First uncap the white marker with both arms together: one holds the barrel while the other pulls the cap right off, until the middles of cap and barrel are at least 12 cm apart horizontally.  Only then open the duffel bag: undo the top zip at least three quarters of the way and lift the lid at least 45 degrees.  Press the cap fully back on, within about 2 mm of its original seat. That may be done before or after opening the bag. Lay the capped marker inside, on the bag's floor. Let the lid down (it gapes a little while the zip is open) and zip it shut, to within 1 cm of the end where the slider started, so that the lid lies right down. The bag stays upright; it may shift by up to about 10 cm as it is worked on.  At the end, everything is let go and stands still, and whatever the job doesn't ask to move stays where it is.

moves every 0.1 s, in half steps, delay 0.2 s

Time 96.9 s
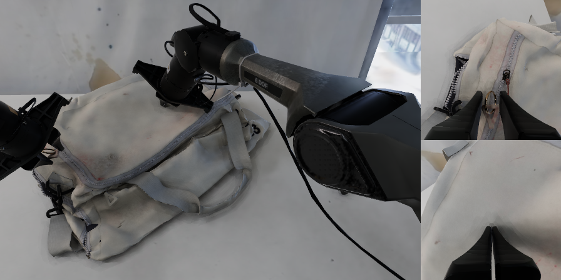C539 R473585382462575555585551489000 L429586340499583556557454568022

R499522496 L544508472504546519490
R501526494 L544508475504546519490
R499524496 L542506476506546518490
R499522496 L539504476505544516490
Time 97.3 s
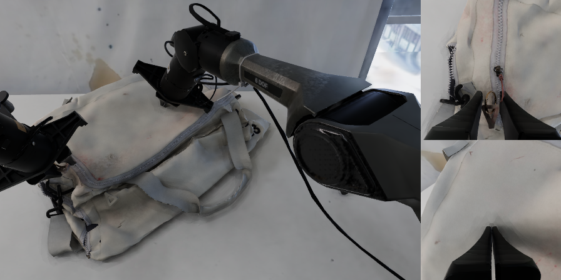C539 R473585382462575555585551489000 L435588336504583556576461552022

R499522496 L536502475505542516490
R501526494 L534500475505542516490
R499524496 L530500473506542515490
R499522496 L527500472506544515490
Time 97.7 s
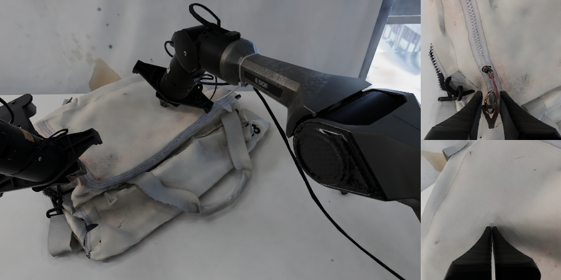C539 R473585382462575555585551489000 L441589332509583556590470531022

R499522496 L530502473506544515490
R501526494 L531502474506544515490
R499524496 L536504478505544514490
R499520496 L541508482505542514490
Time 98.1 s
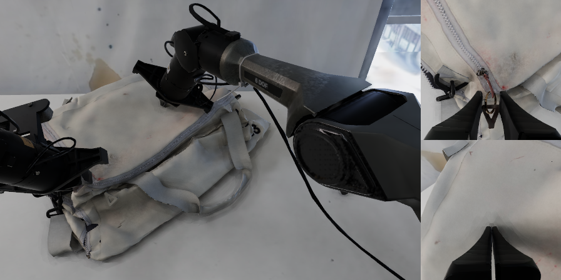C539 R473585382462575555585551489000 L444590328515583554597478507022

R499522496 L551510492506540511490
R501526494 L557516502506538511490
R499524496 L561516522504532509490
R499520496 L562508539505528506490
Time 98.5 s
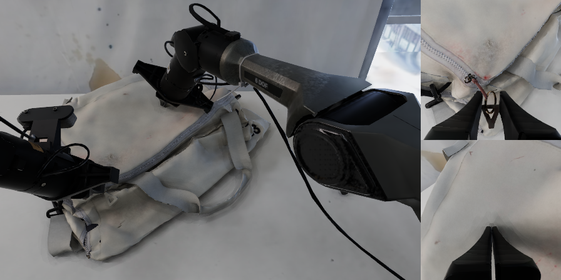C539 R473585382462575555585551489000 L451591326521583551598486484022

R499524496 L557498552506522505490
R501526494 L553494558508520507490
R499502498 L554490555508520507490
R496480501 L555490554507524510490
